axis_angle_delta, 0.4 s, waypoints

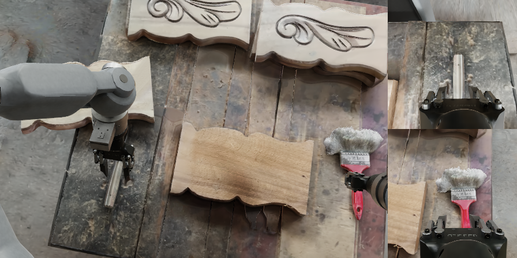R 387 -343 90, 34 4 -94, 9 -100 -1, 49. L 306 222 20, -40 0 -92, -1 100 0, 46. Camera 88 -11 1183, 30 5 -95, 17 -98 0

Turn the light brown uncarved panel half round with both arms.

right position: -1.9 4.7 0.0; rotation: 0.29 0.27 -0.92 7.0; gripper: 6.4
left position: 1.5 -2.8 4.0; rotation: -0.67 -0.22 0.71 0.5; gripper: 3.9
